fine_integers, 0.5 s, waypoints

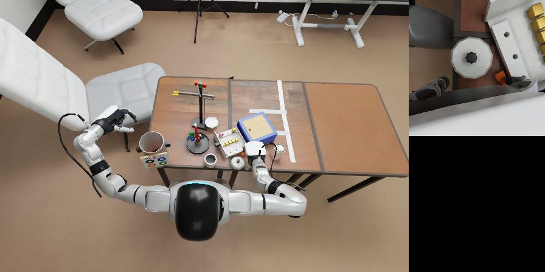R 278 -212 35, 2 27 -96, 100 3 3, 81, tips -20 86 175, -20 183 178, -20 111 95, -39 113 88, -57 125 83. L 319 288 264, 4 -77 -64, 100 2 4, 27, tips 5 115 170, 5 154 172, 13 112 98, 34 115 95, 53 125 92. Camera -173 -20 1067, 49 1 -87, 4 -100 0
27783,-21250,3533,-20505,-21260,-3113,8113,-2037,8612,17458,-1979,18301,17810,-1985,11128,9454,-3946,11348,8843,-5740,12492,8344,31890,28797,26354,16805,16840,-7485,2660,520,11509,16978,512,15429,17205,1341,11225,9763,3369,11455,9476,5300,12456,9203

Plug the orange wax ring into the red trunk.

26805,-21614,2298,-20403,-21089,-2798,8892,-2038,8671,17458,-1984,18242,17812,-1985,11129,9452,-3945,11349,8842,-5736,12496,8334,31917,28753,26297,16835,16825,-7508,3026,519,11598,16942,509,15352,17176,1341,11225,9762,3368,11456,9472,5299,12456,9202
